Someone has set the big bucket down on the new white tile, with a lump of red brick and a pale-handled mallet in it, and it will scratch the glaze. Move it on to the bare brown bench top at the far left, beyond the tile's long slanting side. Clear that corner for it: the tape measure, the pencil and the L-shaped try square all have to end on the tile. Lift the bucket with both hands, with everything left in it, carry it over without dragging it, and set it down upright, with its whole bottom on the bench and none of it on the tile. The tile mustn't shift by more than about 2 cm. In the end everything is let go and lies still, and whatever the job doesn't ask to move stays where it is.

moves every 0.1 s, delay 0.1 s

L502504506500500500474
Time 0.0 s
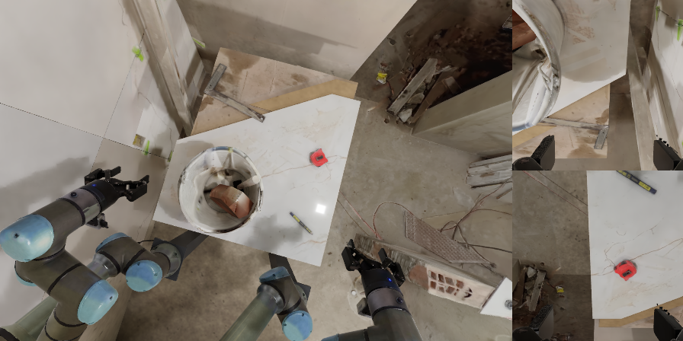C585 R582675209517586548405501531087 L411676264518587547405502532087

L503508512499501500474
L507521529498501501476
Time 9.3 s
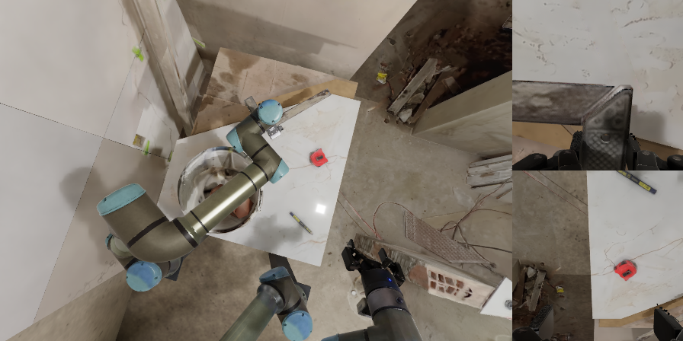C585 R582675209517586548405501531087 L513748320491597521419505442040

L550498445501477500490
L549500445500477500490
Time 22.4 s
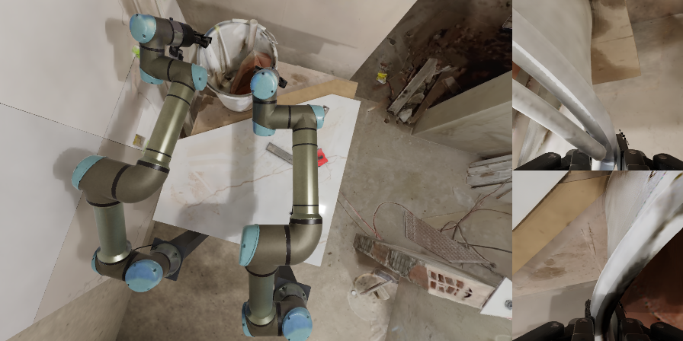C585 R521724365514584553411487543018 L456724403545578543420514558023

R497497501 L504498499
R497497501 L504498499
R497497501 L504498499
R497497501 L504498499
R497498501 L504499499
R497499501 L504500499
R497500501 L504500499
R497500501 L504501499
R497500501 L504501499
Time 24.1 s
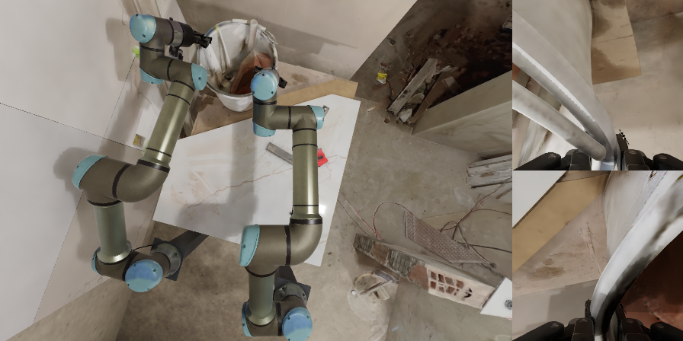C585 R521725365513583554411486543018 L456724403545578543420514559023

R501499499500500500534 L500499500501499500529
R501499500500500500534 L500499500501499500529
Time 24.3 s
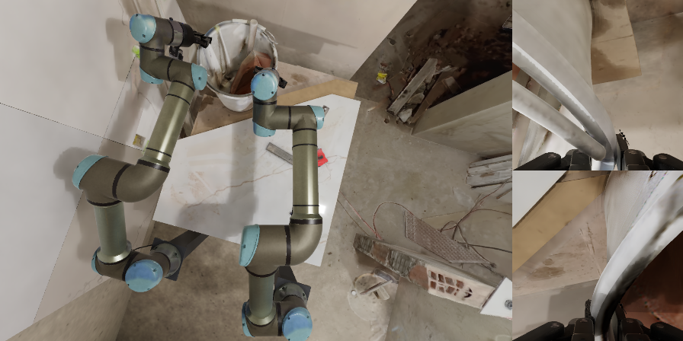C585 R521725365513583554411486543018 L456724404545578543420514559023

R501499500500501500534 L500499500500499500529
R500499501500500500522 L501499499500500500520
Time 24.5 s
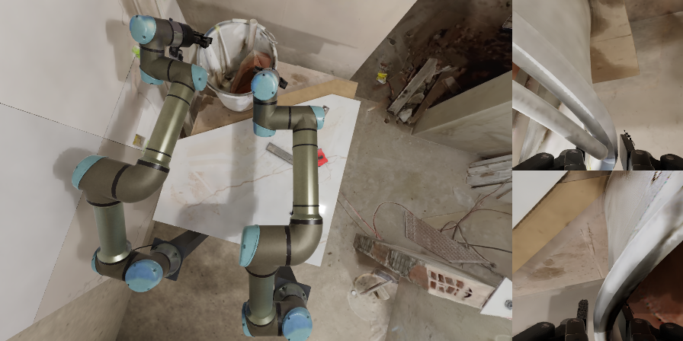C585 R521724365513583554411486543043 L455724404545578544420513558045

R499496496500500500509 L498495496500500500506
R497490492 L494491493
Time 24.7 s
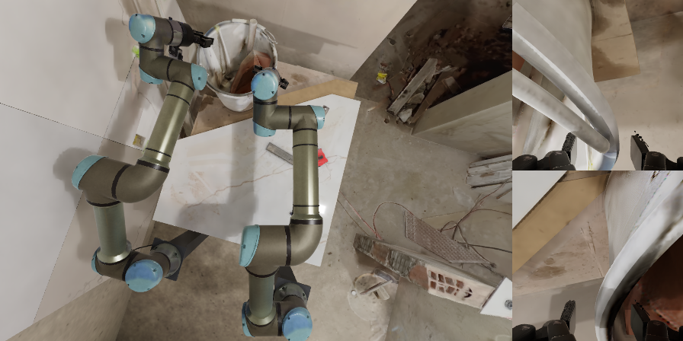C585 R521724364513583554411486543052 L455724403545578544420514558052

R496473482 L486473486
R493460476 L479464481
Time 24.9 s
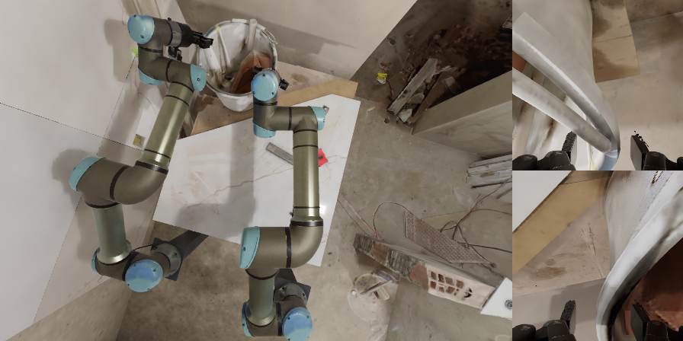C585 R521721362513583554411486543052 L454721401545578544420513558052

R492457465 L477461470
R492462460 L478464464
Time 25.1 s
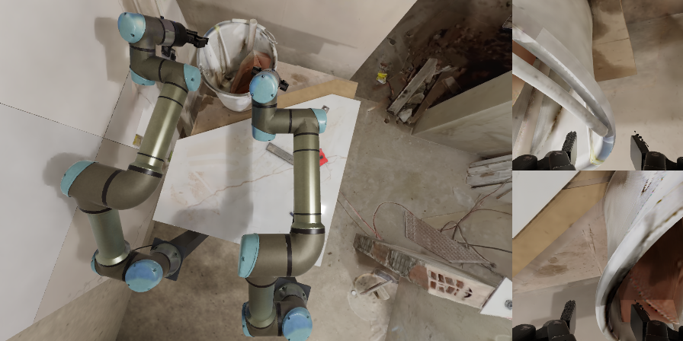C585 R519713356513583554411486543052 L449713397545578544420513558052

R493472450 L483474452
R493479444 L487480447
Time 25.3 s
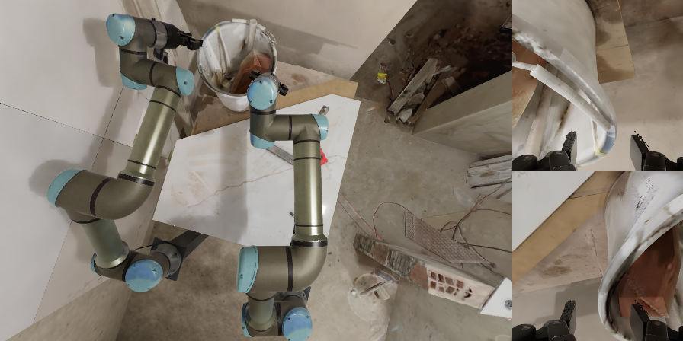C585 R518707348513583554411487543052 L446708389545578544420513558052

R494488454 L493489456
R496491469 L496492470
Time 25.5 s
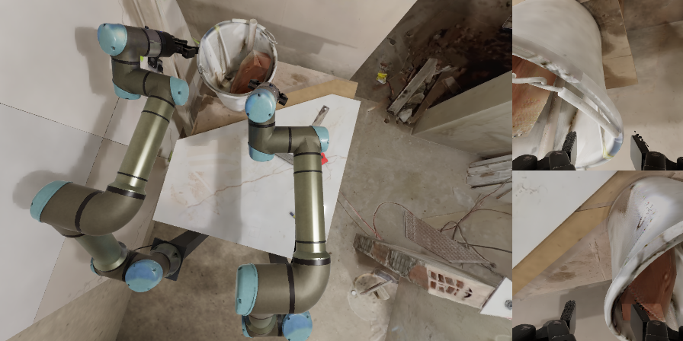C585 R517705338513583554411487543052 L444705379545578544420513558052

R498495488 L499497487
R499497495 L500499494
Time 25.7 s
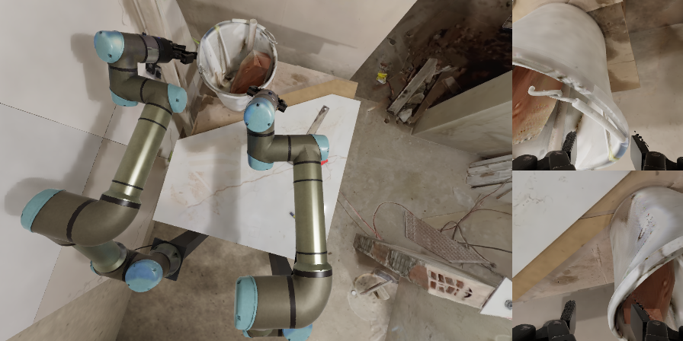C585 R517704335513583554411486543052 L444705376545578544420513558052

hold
hold
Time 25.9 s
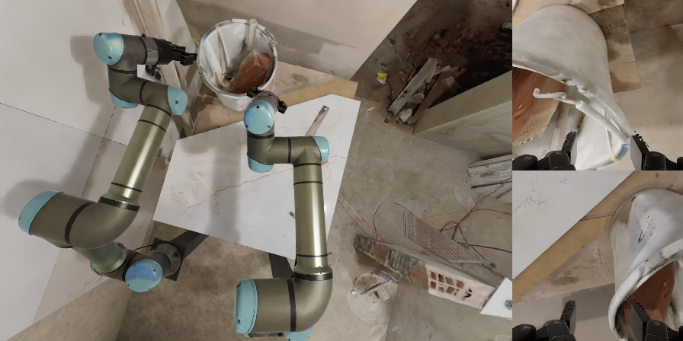C585 R517704335513583554411486543052 L444704376545578544420513558052

hold
hold
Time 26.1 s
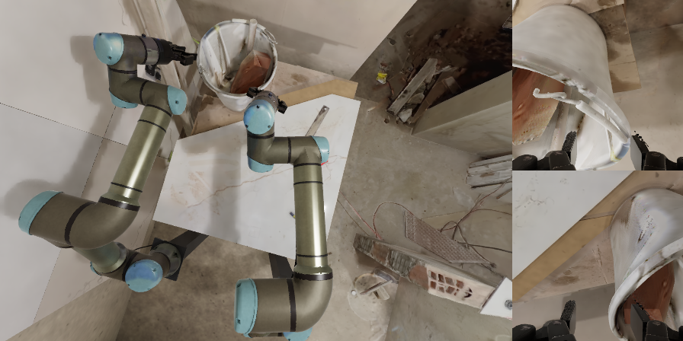C585 R516704335513583554411486543052 L444704376545578544420513558052

hold
hold
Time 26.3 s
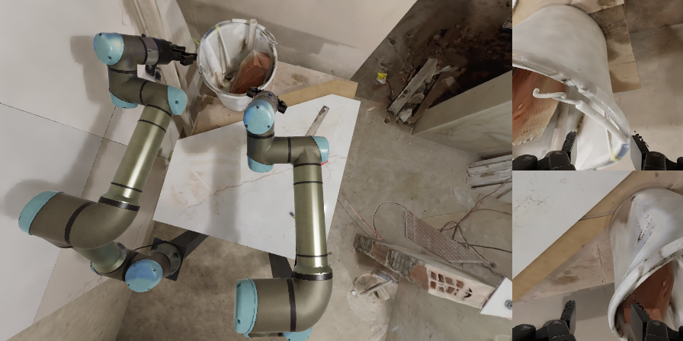C585 R516704335513583554411486543052 L444705376545578544420513558052

hold
hold
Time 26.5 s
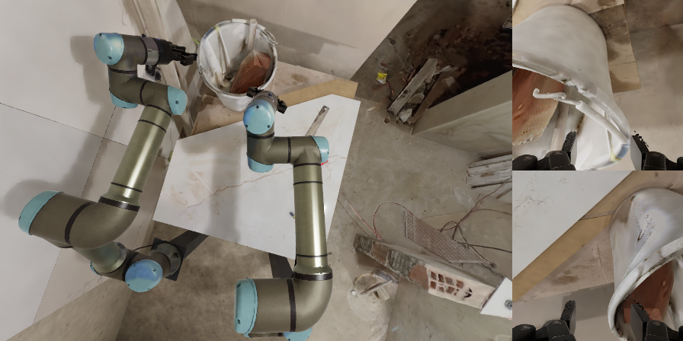C585 R516704335513583554411486543052 L444705376545578544420513558052

hold
hold
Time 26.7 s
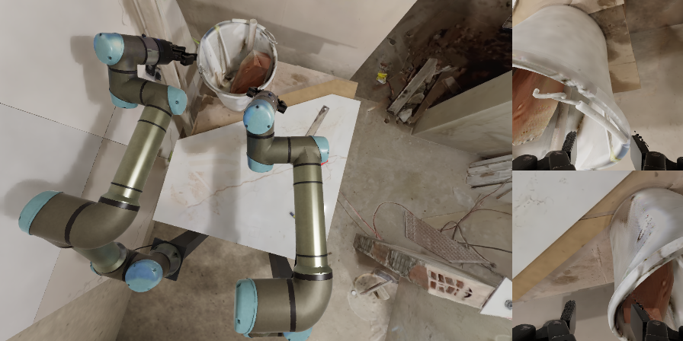C585 R516704335513583554411486543052 L444705376545578544420513558052

hold
hold
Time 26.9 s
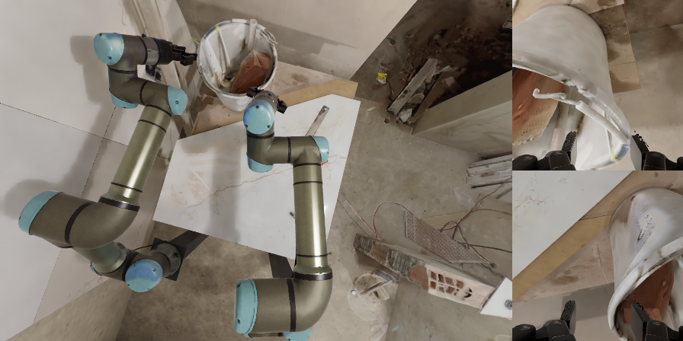C585 R516704335513583554411486543052 L444705376545578544420513558052

done
